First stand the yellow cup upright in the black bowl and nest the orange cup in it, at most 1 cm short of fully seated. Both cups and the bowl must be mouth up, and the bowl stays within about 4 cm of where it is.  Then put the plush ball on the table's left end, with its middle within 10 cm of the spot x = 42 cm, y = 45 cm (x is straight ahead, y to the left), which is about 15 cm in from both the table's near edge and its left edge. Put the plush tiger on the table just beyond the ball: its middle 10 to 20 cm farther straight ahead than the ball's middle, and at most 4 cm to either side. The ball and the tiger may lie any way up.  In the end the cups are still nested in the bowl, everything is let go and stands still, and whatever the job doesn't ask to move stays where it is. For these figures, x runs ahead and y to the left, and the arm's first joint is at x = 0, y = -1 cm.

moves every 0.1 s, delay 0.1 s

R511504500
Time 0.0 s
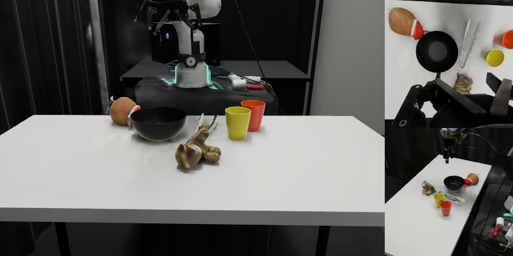C520 R488525485507600505600493500086e494415591

R522508499
R531512498499500501500
R531514497498500502500
R530514498498501502500
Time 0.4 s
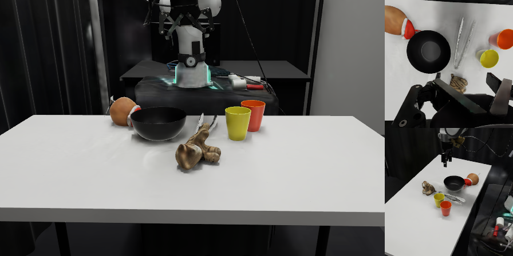C520 R499530484506600504600494500086e495415590

R531514498499501502500
R530514498499500502500
R530515497498500502500
R529516498498500502500
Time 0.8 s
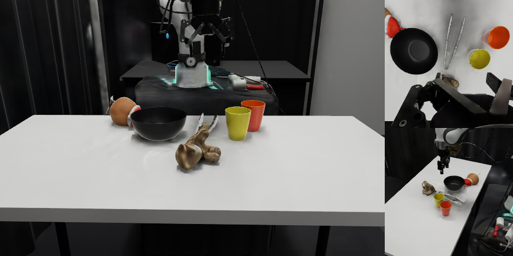C520 R513536484504600502600496500086e497416587

R529517498499500502500
R527521497499501503500
R525523497498501503500
R521527497
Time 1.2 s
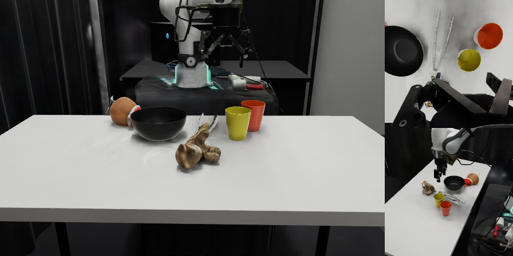C520 R525544484500600501600500500086e500418582

R518528498
R512528498
R509525498
R506519498
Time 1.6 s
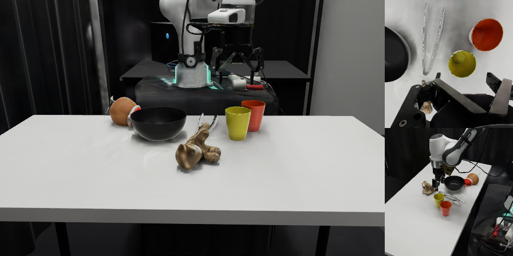C520 R531556483500600500600500500086e502421575

R503510498
R501508498
R501509499
R501512499
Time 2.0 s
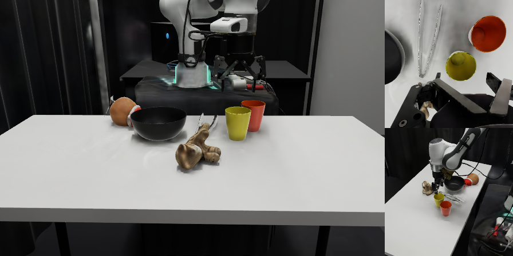C520 R532560483500600500600500499086e503422571

R501510499
R500506499
R500506499
R500507499
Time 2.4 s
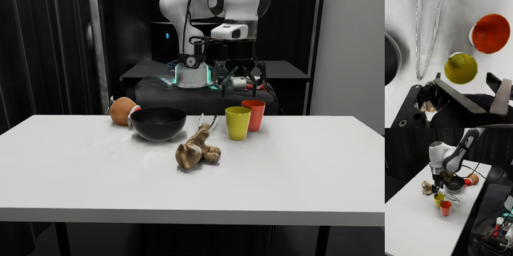C520 R532564483500600500600500500086e503424569

R500508499
R499505499
R499502499
hold
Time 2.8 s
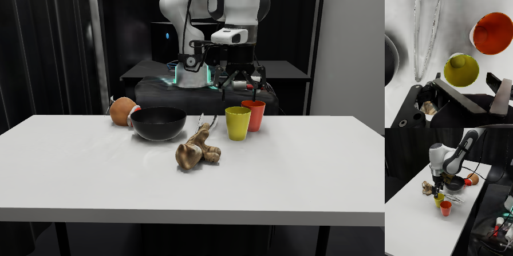C520 R532566483500600500600500499086e503425567

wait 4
R500507499
R500514499
R501522498
R501525498
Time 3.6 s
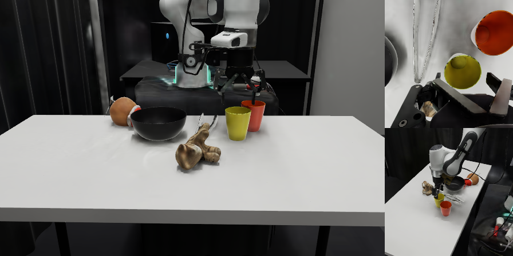C520 R532571483500600500600500499086e504426564

R500519498
R500514499
R500505499500500500460
R501502499500500500460
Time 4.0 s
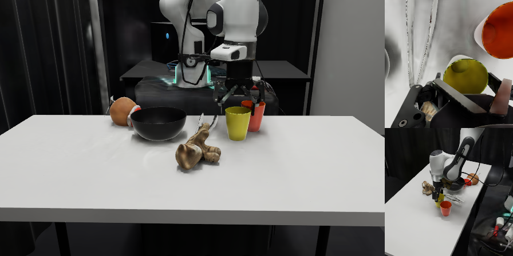C520 R532577483500600500600500499083e504429560

R500500499500500500460
R500501500500500500460
R500501500500500500460
R500501500500500500460
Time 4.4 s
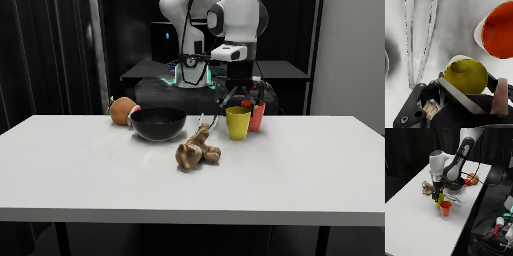C520 R532577483500600500600500499077e504429561

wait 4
R500481500
R500461500
R500465502
R500486505
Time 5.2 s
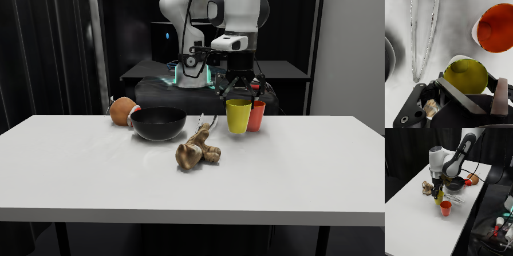C520 R532565482499600499600501499077e504426564

R500507503
R501504499
R501496499
R500496501
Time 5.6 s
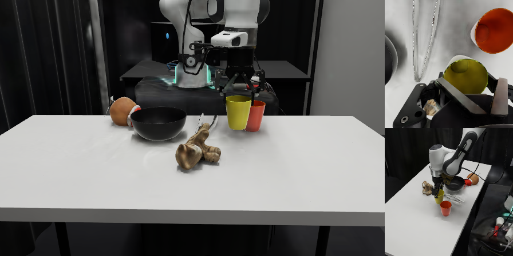C520 R532567482500600500600500499077e503425566

R500499502
hold
hold
hold
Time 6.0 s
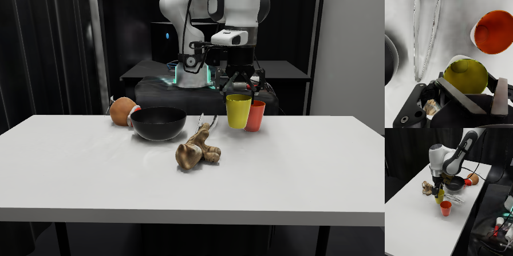C520 R532567483500600500600500499077e503424568

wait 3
R495487500
R490475501
R480472504
R475480506
R469491505
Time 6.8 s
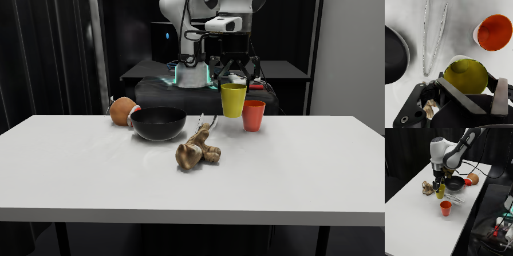C520 R527558483500600500600500499077e501421573

R466492504
R466493505
R466495505
R466498504
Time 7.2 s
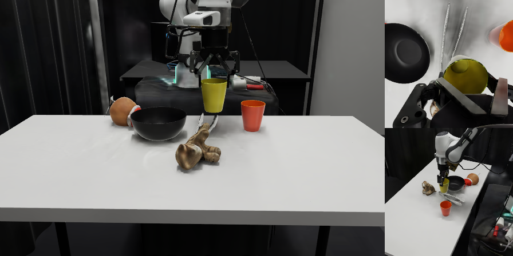C520 R511555485500600500600500499077e497419578

R466498504
R467498504
R467498505
R466499504
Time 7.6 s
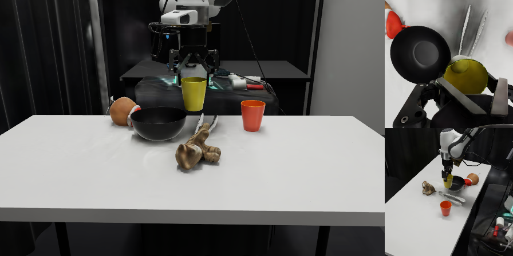C520 R496554486500600500600500499077e494418580

R465500504
R466504504
R467507504
R471515503
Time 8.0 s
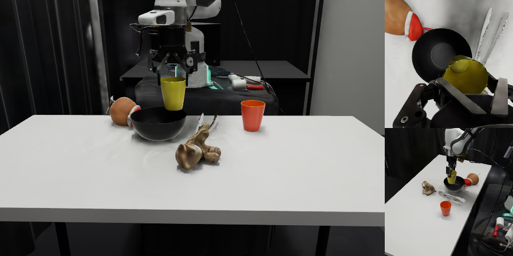C520 R481555488500600500600500499077e492419579

R474522502
R484528501
R491526500
R496521499
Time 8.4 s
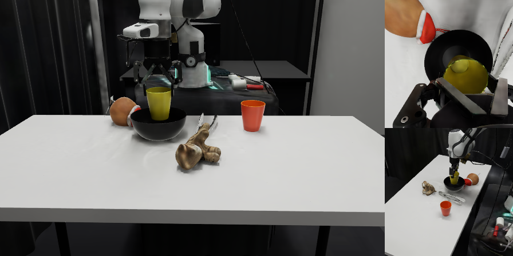C520 R474565489500600500600500499077e489421574

R497516499
R498513499
R500512499
R500510499
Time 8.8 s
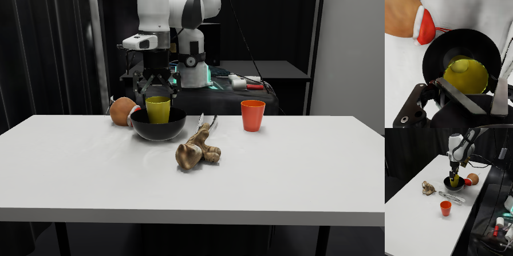C520 R473571489500600500600500499077e488424569

R500507498
R500506498
R500506499
R500508500
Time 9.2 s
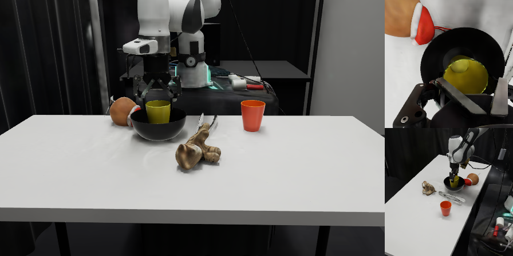C520 R473574489500600500600500499077e488425567

R500506499
R500504499
R500503499
R500502499500500500514
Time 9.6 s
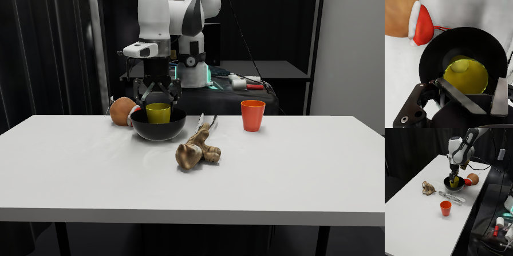C520 R473575489500600500600500499077e488426566

R500502499500500500509
R500501499500500500509
hold
hold
